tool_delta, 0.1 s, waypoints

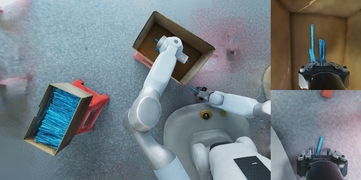R 302 1503 -164, -23 97 7, 29 0 96, 41. L 69 1173 84, 0 100 0, -55 0 -84, 5. Camera 1515, -10 99 -11, 100 10 0

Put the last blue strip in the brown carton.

R500500500500500500459 L500499500500500500495
